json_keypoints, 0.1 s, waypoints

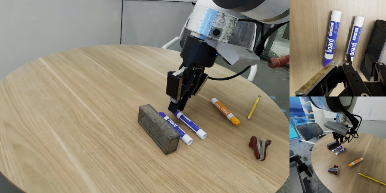R 634 86 63, 0 22 -98, -21 96 21, 30. Camera 353 387 323, 69 -50 -52, -53 -84 11
{"arm": {"points": [634.0, 60.3, 180.3, 638.9, 62.3, 57.8, 628.6, 110.3, 68.4]}}

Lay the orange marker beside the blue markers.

{"arm": {"points": [621.6, 27.8, 211.6, 637.3, 27.6, 89.9, 604.9, 66.5, 96.3]}}
